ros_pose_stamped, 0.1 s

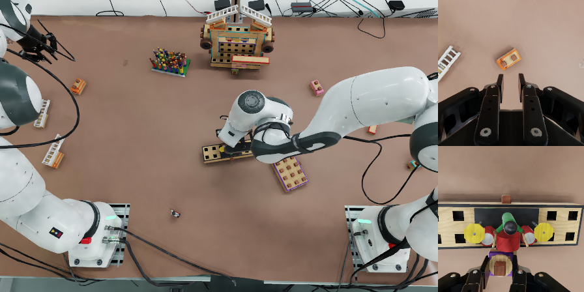R 323 21 72, 8 11 -99, -18 98 10, 31. L 583 708 210, 8 1 -100, 64 -77 5, 23. Camera -49 58 1044, 33 1 -95, 1 -100 -1
right_pose: {position: {x: 0.3229, y: 0.0207, z: 0.0720}, orientation: {x: -0.088, y: 0.994, z: 0.053, w: 0.045}}
right_gripper: {position: 0.0308}
left_pose: {position: {x: 0.5830, y: 0.7079, z: 0.2102}, orientation: {x: 0.939, y: 0.342, z: 0.037, w: 0.011}}
left_gripper: {position: 0.0226}

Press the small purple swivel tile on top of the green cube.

right_pose: {position: {x: 0.3214, y: 0.0220, z: 0.0671}, orientation: {x: -0.096, y: 0.992, z: 0.061, w: 0.054}}
right_gripper: {position: 0.0000}
left_pose: {position: {x: 0.5830, y: 0.7079, z: 0.2102}, orientation: {x: 0.939, y: 0.342, z: 0.038, w: 0.011}}
left_gripper: {position: 0.0227}
